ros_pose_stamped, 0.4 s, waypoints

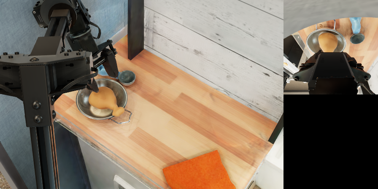R 293 223 72, -5 -48 -88, 100 -8 -1, 40. Camera -2 -120 614, 46 39 -80, 64 -77 0
pose: {position: {x: 0.2934, y: 0.2232, z: 0.0720}, orientation: {x: 0.711, y: 0.658, z: -0.187, w: 0.164}}
gripper: {position: 0.0397}

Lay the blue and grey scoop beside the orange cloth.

pose: {position: {x: 0.3397, y: 0.2708, z: 0.0738}, orientation: {x: 0.626, y: 0.779, z: -0.033, w: 0.033}}
gripper: {position: 0.0399}
